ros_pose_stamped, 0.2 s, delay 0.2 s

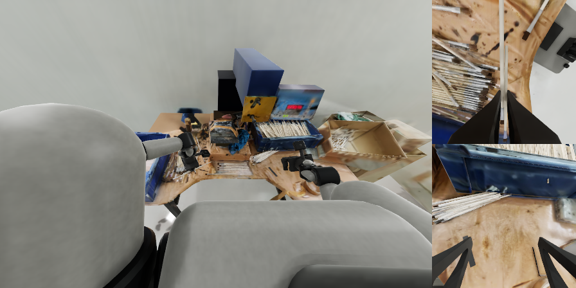R 455 -351 115, 76 -10 -64, 3 -98 19, 90. L 428 191 61, 0 0 -100, -88 -47 0, 8. Base. Camera 62 60 643, 70 -1 -72, 0 -100 0
right_pose: {position: {x: 0.4550, y: -0.3510, z: 0.1148}, orientation: {x: 0.904, y: 0.051, z: 0.416, w: 0.080}}
right_gripper: {position: 0.0896}
left_pose: {position: {x: 0.4285, y: 0.1910, z: 0.0605}, orientation: {x: 0.857, y: -0.516, z: -0.002, w: 0.002}}
left_gripper: {position: 0.0080}
base: {forward: 0.0000, left: 0.0000, turn_left: 0.000}

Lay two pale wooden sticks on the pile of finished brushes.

right_pose: {position: {x: 0.4551, y: -0.3510, z: 0.1148}, orientation: {x: 0.904, y: 0.051, z: 0.417, w: 0.081}}
right_gripper: {position: 0.0892}
left_pose: {position: {x: 0.4515, y: 0.2333, z: 0.0626}, orientation: {x: 0.890, y: -0.456, z: 0.001, w: -0.004}}
left_gripper: {position: 0.0000}
